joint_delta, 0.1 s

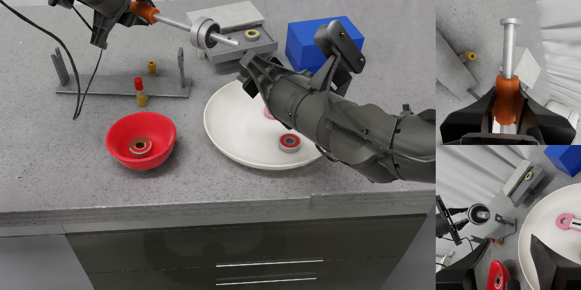R joints 41 69 -32 54 -24 9, 319 -106 133, 88 35 -32, -2 -65 -76, 49. L joints -18 111 -106 -20 46 -62, 502 71 149, 57 -43 -70, 56 -43 71, 24. Camera -133 -34 480, 69 -1 -72, -4 -100 -2

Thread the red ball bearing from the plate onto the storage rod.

R453494510492567380499 L498501498500503501476
